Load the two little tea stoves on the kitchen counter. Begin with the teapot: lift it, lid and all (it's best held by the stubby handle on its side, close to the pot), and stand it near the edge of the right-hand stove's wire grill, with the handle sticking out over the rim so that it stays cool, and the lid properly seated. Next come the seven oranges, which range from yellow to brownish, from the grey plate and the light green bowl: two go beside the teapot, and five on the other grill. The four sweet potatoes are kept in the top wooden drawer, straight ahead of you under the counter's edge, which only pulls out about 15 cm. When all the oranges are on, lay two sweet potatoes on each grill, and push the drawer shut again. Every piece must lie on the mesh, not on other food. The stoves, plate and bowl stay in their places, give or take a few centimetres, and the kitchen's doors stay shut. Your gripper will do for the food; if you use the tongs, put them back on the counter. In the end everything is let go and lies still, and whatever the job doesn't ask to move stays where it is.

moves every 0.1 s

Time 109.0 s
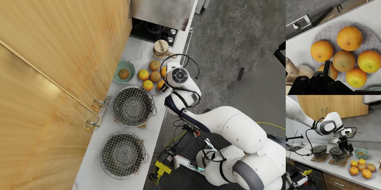C575 R538777348499597524430516430082e598671238

R508505556500496503500
R508506556500496504494
R508506556500495504494
R508507556501495505495
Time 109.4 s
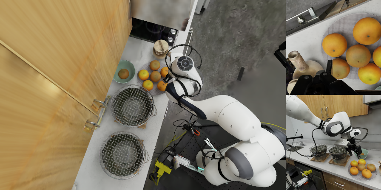C575 R543779362495597523432514428076e594672247

R508509556501494506500
R508512556501494506500
R509514556501493506500
R508516556501493507495
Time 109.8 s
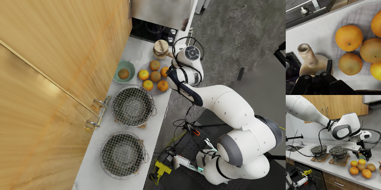C575 R546783375488597522436510424075e590675257

R508517556502493507495
R508517556502493507500
R507518556502493507500
R505517554502493507500
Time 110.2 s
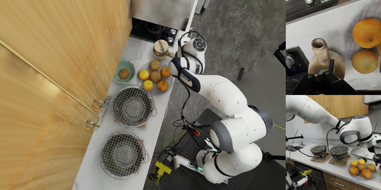C575 R551788388481596522440506420071e587680268

R504516550502493507500
R501511538501494506500
R499510532501495505500
R497508526500495505500
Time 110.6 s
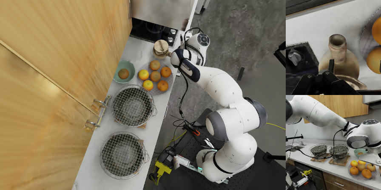C575 R553793399476594523443505418071e586685277

R496507523500496504500
R497506520499496504500
R497503516499497504500
R497503513499497503500
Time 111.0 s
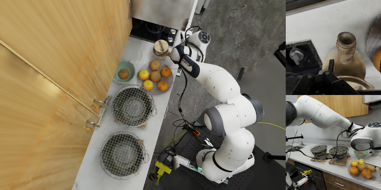C575 R553796403473594522445504417071e586688281

R497502511499497503500
R496503510499497503500
R496504510500498503500
R497505511500498503500
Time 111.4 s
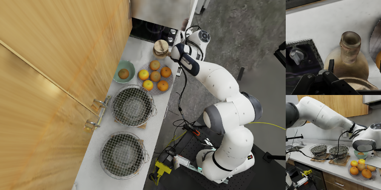C575 R553798405472594521446503416071e586690283

R497503509500498503500
R497501508500498503500
R497498507500498503500
R497497505
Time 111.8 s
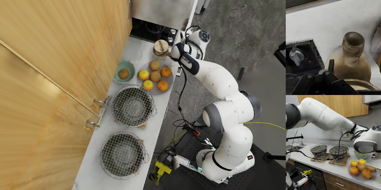C575 R553799406471593521446503416071e586691285

R497496504
R498497503
R498497503
R499499502
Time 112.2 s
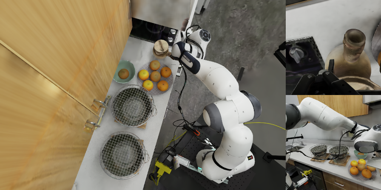C575 R553798407469593521447502415071e586691285

hold
hold
hold
hold
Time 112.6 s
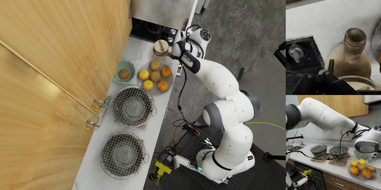C575 R552798407469593521448502415071e586692286

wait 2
R496513503500499499492
R491527506500498499492
R490531507500498499494
R489536510501499500491
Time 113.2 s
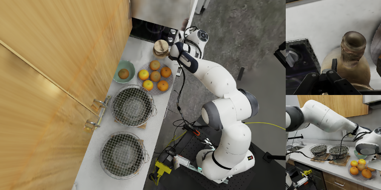C575 R551803407469593519449500414062e586694288

R489536513502500500491
R490531514503500500490
R492527514
R494519513503501500500
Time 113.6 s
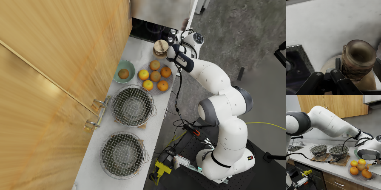C575 R547813408468593517450499413053e584700293

R496514512503501500500
R498507510503501500500
R499503508503501499500
R500501507503501499500
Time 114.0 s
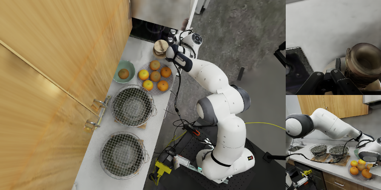C575 R546817410468593517450499413053e584702295

R500500506503501499500
R500500505503501499500
R500501505503501499500
R500501504
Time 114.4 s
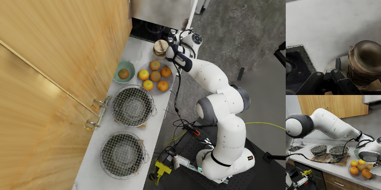C575 R546816411468593519450501413053e584702295

R500501502
R500501500501500499460
R501500499500500500460
R500500498500500500460
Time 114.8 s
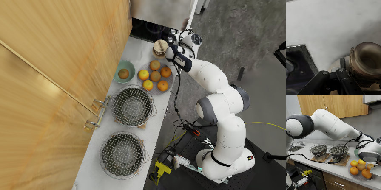C575 R546817412469593520449502414040e583703295

R500500498500500500460
R500500498500500500465
R500500498500500500465
R500500498500500500465
R500500498
R500500498
R500500498
R500500498
R500495498
R500491498
R500485498
R500479498
R500468497499502500490
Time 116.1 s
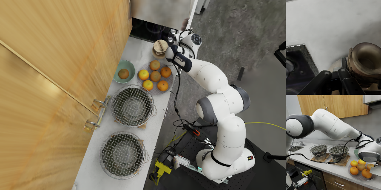C575 R546816412469593521449502414036e583702295

R500458497499504499490
R499448493499508499490
R499443487498511499490
R498447482498512499490
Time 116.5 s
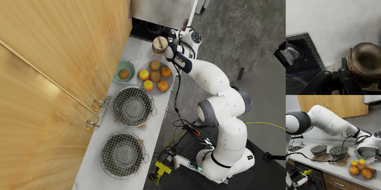C575 R544807412470592524444503417036e583698291

R498453478498512498490
R501466482498509498490
R504476487498506498490
R507483493498504499490
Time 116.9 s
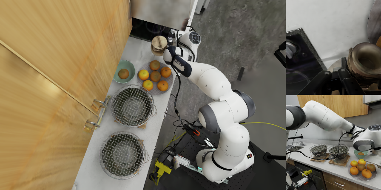C575 R542800407472593525439503421036e582693285

R509486497499503499490
R508486499499503499490
R506485500
R504485500
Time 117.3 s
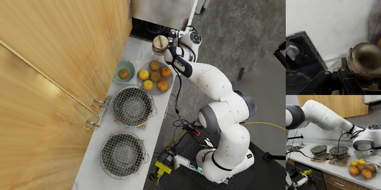C575 R544798407473593525438503422036e582692285

R502489498
R500494498
hold
R499503499
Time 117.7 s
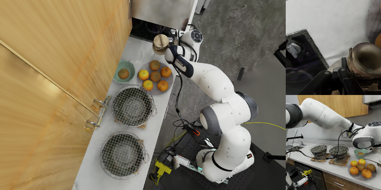C575 R544795407473593525437502422036e583691283

R500504500
R500503501
R500502502
R500501503
R500501503
R500501503
R499501503
R499501503
R499501503
R499501503
R499501503
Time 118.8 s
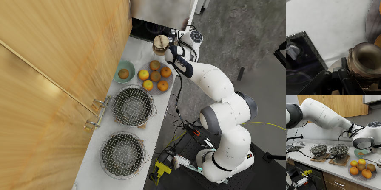C575 R544796406473593524437502422036e582691283

R499500503
R499500503
R499499503
R499499503
R499499502
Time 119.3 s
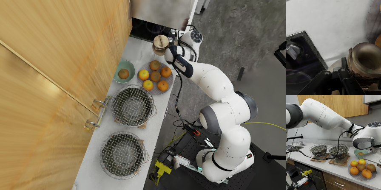C575 R544796407473593524437502422036e582691283

hold
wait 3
R497493492500502500490
R493486485500505500490
R487477472500507499490
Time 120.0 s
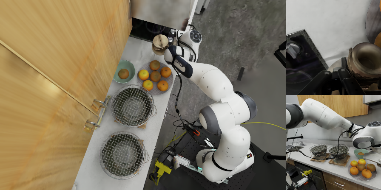C575 R543795406474593525436502423036e582690282

R484469459500509499490
R484467449500509499490
R486467443500509500490
R492472447500508500490
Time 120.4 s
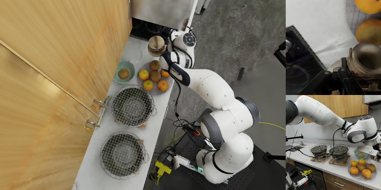C575 R535788399477594527432503427036e581686276

R494475447499508500490
R495476448499508500490
R496478452500507500490
R493473448500507500490
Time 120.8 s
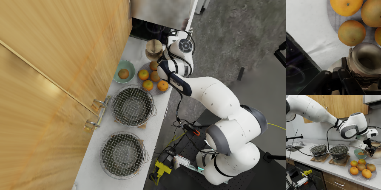C575 R530780387479594527427504432036e583679265

R490469444500507500490
R489465440500507500490
R488463435499506500490
R492467435498506500490
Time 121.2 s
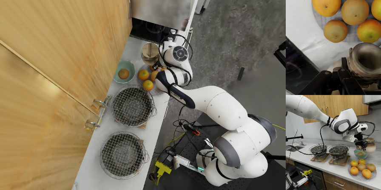C575 R523771374481593530424505436036e587675255

R495471436498505500490
R499478443498504500490
R501484444498504499490
R501488443498504499490
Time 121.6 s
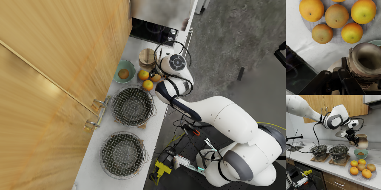C575 R518763361482593530422505438036e592672245

R502490447498504499490
R501492444498503499490
R502494442498503499490
R504496446498503499490
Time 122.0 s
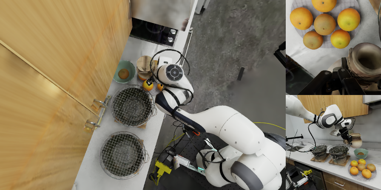C575 R515761348482594530420504440036e597671238

R504498444499503499490
R505499443499503499490
R506500446499503499490
R506501445499503499490
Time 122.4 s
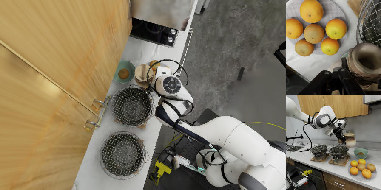C575 R512761335483594529419504441036e601671231

R507502444500503498490
R507503449500503498490
R507504447500503498490
R507505447500503499490
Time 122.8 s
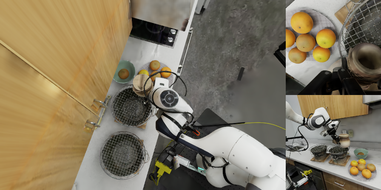C575 R509761322484594530419504442036e605671224

R509505451500503499490
R509507449500503499490
R509509448500503498490
R509508455500503498490
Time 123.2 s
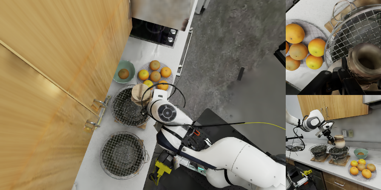C575 R507763308484594530418504443036e609672218

R509510458
R510510463
R511509469
R511512476
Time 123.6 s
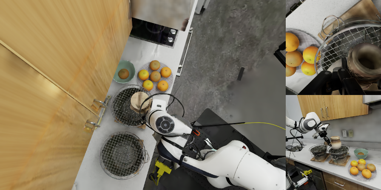C575 R506766299485594530418505443036e611673215

R511514483
R510514487
R509514491
R507513494
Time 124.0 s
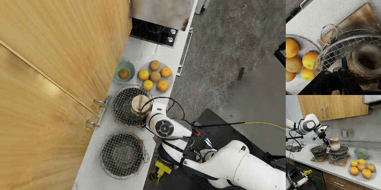C575 R507770296487595530418506444036e611673214

R506513495
R505510496
R504510497
R504511498
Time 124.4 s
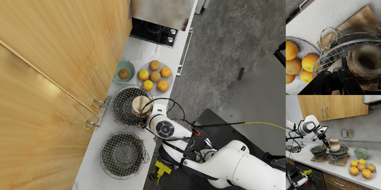C575 R508772296486595530418506444036e611673214

R504511498
R504509498
R504507499
R504505499
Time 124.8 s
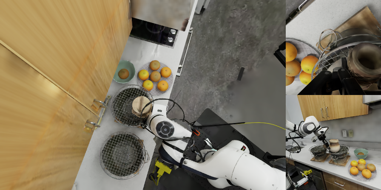C575 R508773295486595529418506444036e611673215

R504504499
R504504499
R504503499
R503501500
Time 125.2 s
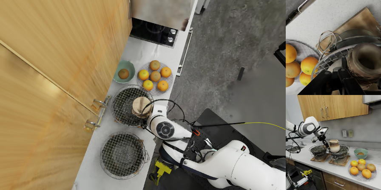C575 R508775295486595529417505444036e611673215

R503499501
R503499501
R503498501
R502498501
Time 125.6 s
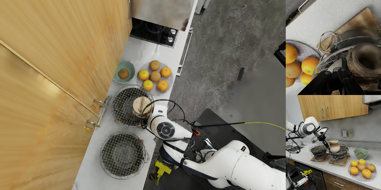C575 R509775295486594530417505445036e611673214

hold
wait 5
R500502500
R500503500
R500503500
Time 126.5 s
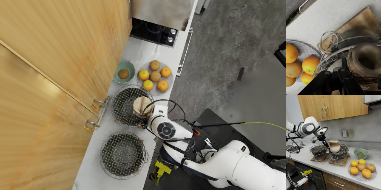C575 R509774295486594530417505445036e611673214

R500502500
R499502500499500500521
R499501500500500500521
R499501500500500500521
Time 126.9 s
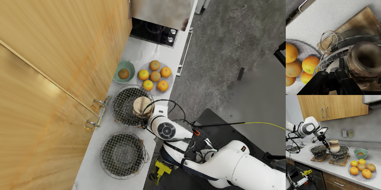C575 R509774295485594531417505445047e611673214

R500503500499500500514
R501505499
R501506499
R501506499
R501506499
